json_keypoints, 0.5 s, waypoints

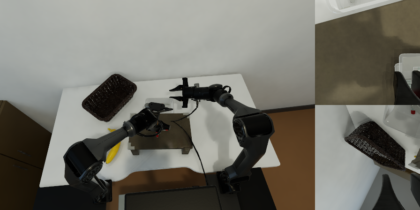R 398 -76 197, 37 79 -50, -86 8 -50, 29. L 248 13 134, 23 -20 -95, -32 -94 12, 14. Camera -108 25 924, 52 -2 -85, -7 -100 -2
{"right": {"points": [354.7, -170.5, 256.8, 419.7, -78.0, 209.6, 377.2, -74.0, 184.8]}, "left": {"points": [220.5, 36.6, 248.8, 242.2, -3.1, 136.3, 253.2, 29.1, 132.3]}}

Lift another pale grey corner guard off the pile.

{"right": {"points": [358.0, -164.6, 256.6, 423.1, -72.0, 209.7, 380.3, -67.9, 184.6]}, "left": {"points": [300.9, 51.2, 260.9, 339.5, -15.5, 168.3, 330.1, -2.0, 156.8]}}
